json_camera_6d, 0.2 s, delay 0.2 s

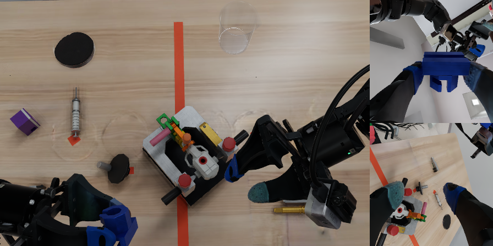R 72 82 548, -79 49 37, -61 -54 -58, 47. L -73 116 473, 98 12 -15, 18 -30 94, 44. Camera 816, 0 -30 -95
{"right": {"position": [0.072, 0.082, 0.548], "rotation": [0.087, 0.681, -0.727, -0.606, -0.543, -0.581], "gripper": 0.047}, "left": {"position": [-0.073, 0.116, 0.473], "rotation": [-0.071, 0.947, 0.312, 0.180, -0.296, 0.938], "gripper": 0.044}}

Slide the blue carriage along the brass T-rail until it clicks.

{"right": {"position": [0.072, 0.082, 0.549], "rotation": [0.093, 0.676, -0.731, -0.609, -0.542, -0.579], "gripper": 0.048}, "left": {"position": [-0.057, 0.119, 0.472], "rotation": [-0.309, 0.841, 0.444, 0.137, -0.423, 0.896], "gripper": 0.000}}
